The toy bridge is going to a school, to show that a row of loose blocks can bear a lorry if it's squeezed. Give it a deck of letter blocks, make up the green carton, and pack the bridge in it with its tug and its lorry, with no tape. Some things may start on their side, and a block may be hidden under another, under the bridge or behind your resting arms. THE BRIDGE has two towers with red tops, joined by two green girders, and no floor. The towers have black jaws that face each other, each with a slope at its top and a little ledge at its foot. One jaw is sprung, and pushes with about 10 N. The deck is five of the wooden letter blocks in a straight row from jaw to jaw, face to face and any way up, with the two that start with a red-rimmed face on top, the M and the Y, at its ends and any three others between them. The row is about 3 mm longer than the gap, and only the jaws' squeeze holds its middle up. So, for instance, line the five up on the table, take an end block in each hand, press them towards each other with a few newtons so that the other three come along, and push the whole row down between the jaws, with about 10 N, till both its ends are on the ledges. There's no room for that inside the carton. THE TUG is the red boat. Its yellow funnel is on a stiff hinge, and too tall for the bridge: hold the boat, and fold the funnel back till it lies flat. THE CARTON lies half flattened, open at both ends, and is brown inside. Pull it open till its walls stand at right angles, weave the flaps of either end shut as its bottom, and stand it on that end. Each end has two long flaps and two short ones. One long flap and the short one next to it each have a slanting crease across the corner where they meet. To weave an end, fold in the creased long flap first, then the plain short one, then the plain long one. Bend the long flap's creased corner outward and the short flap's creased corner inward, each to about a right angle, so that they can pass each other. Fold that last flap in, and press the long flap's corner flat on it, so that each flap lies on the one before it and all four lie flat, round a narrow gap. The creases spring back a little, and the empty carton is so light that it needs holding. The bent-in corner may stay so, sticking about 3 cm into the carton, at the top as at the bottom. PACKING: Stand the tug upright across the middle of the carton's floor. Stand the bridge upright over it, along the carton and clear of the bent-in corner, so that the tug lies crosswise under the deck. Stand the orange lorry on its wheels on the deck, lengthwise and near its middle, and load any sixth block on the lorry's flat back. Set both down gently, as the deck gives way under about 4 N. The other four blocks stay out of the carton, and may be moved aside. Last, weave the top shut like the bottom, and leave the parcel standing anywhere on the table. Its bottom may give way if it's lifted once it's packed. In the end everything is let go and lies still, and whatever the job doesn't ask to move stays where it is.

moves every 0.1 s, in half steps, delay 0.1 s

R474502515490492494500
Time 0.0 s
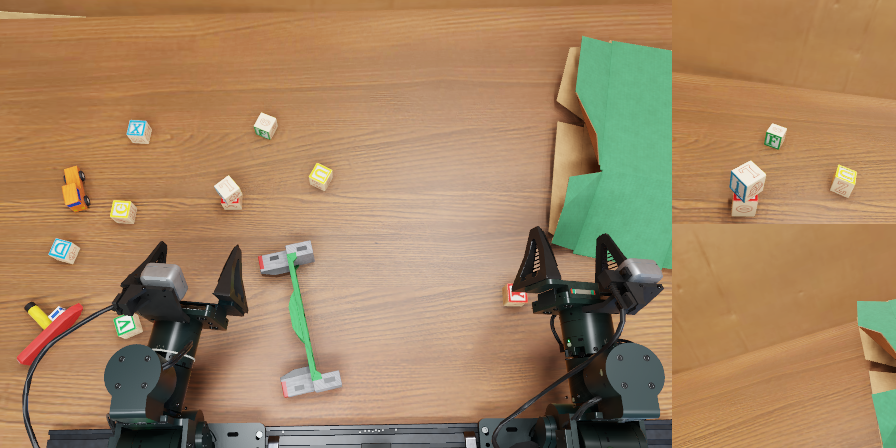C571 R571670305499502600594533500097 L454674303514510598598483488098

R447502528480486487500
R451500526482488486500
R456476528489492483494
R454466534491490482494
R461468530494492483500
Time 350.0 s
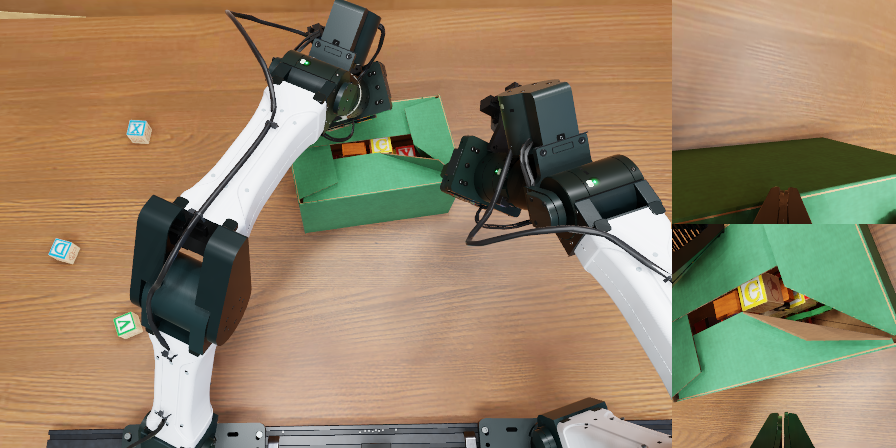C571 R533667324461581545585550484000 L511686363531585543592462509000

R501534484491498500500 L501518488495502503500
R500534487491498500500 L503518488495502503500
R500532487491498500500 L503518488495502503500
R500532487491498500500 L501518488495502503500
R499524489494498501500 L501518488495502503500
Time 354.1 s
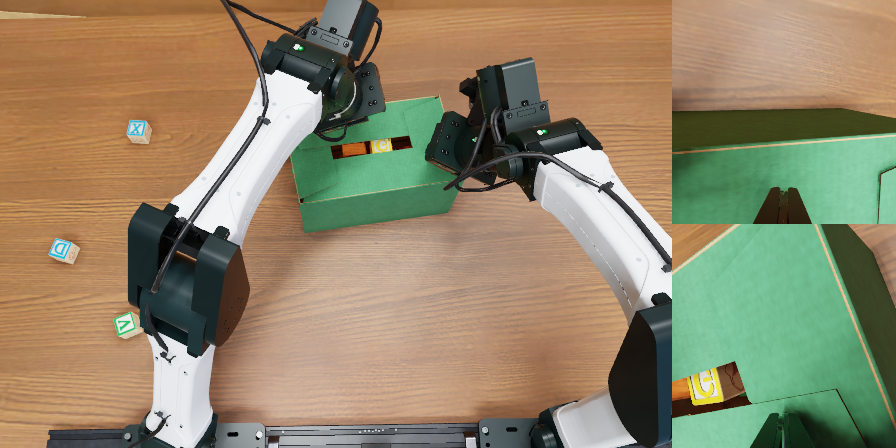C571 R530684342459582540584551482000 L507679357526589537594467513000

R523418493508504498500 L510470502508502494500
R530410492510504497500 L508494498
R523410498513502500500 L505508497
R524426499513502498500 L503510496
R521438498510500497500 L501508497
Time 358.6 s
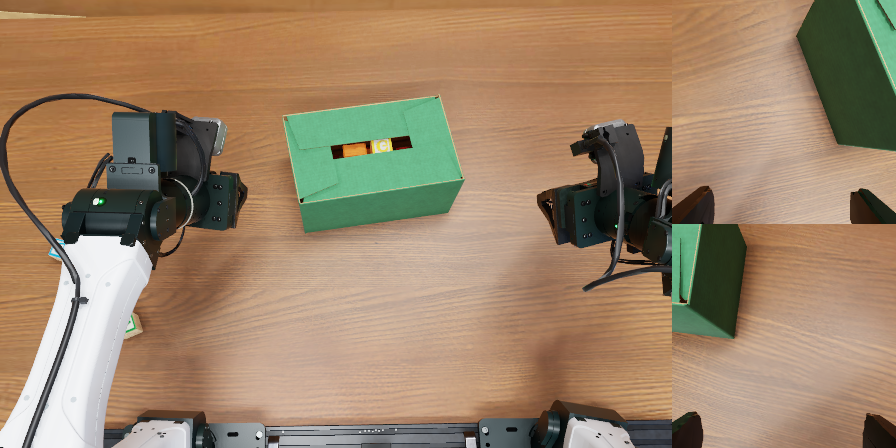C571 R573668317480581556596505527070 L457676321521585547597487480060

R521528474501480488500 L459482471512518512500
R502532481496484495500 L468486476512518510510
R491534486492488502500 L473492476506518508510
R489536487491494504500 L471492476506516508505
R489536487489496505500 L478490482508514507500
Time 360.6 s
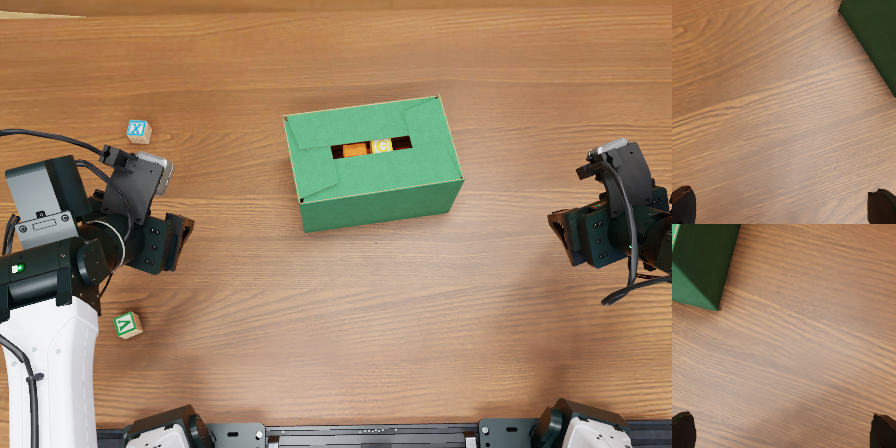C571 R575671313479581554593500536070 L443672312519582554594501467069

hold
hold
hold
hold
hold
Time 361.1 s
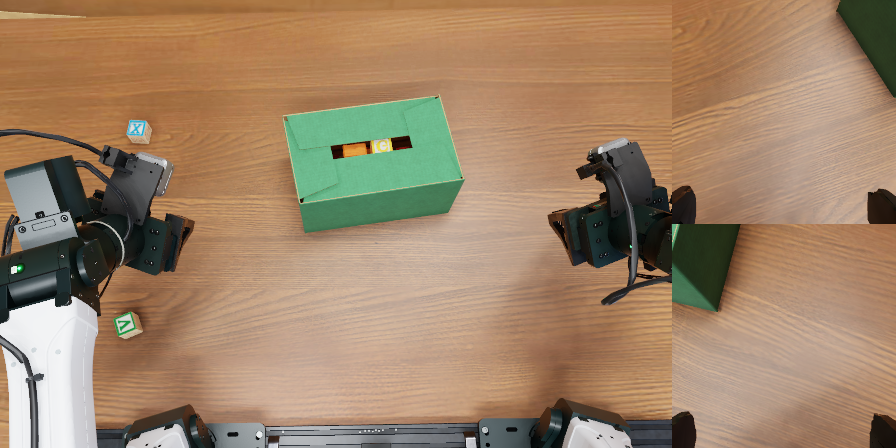C571 R575671314479581554594500535070 L443672312519582554594500467069

hold
hold
hold
hold
hold
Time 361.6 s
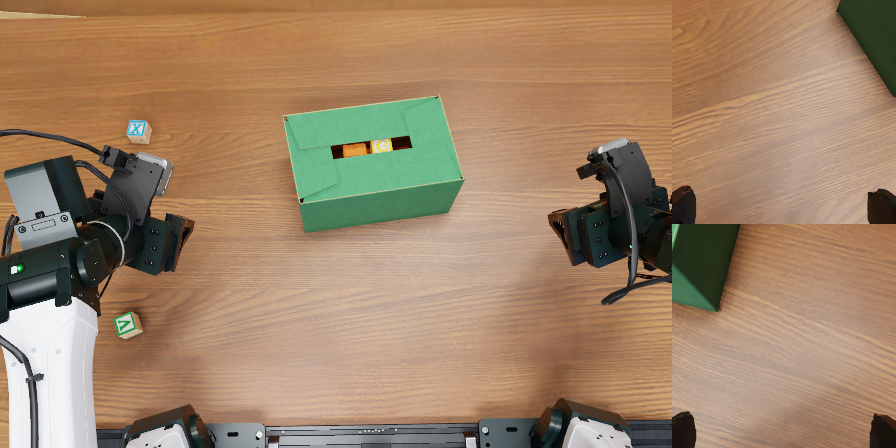C571 R575671314479581554594500535070 L443672312519582554594500467069

hold
hold
hold
hold
hold
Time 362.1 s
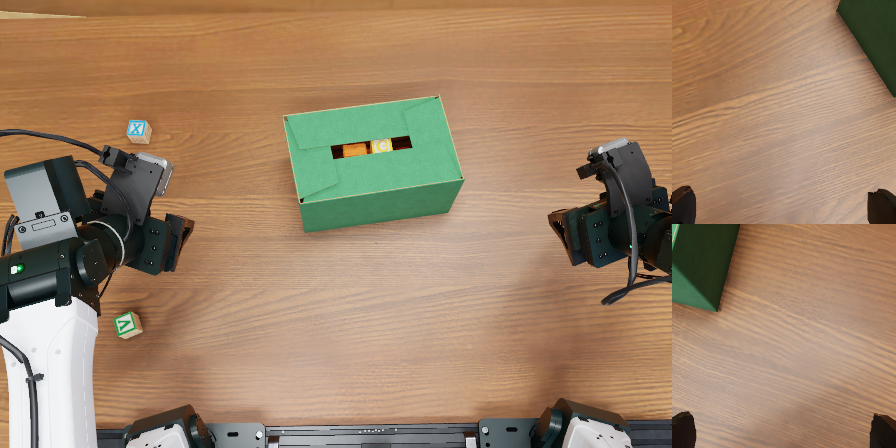C571 R575671314479581554594500535070 L443672312519582554594500467069

done
